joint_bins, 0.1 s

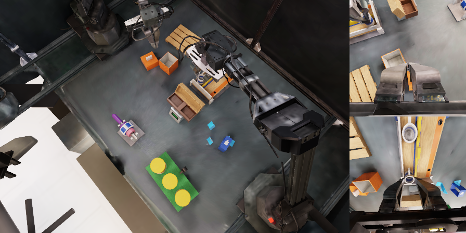R joints -16 36 -21 1 75 74, 138 24 73, -1 -1 -100, -2 -100 1, 26. L joints 38 -28 53 -37 51 77, 75 211 140, -20 -53 -82, -94 34 0, 0. Camera -187 -190 793, 19 22 -96, 74 -67 -1

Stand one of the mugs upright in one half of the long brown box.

129 126 118 127 140 128 0 128 128 128 128 128 128 0
